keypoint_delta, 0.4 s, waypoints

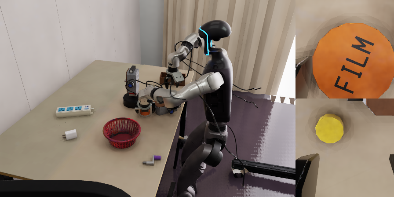R 134 659 1236, 1 100 3, -92 2 -38, 59. L -16 739 1099, 1 88 47, 100 -1 -1, 68. Camera 756, 0 51 86, 100 0 0

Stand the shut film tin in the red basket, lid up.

R500500500504500502496500498 L500501501459501498540500498
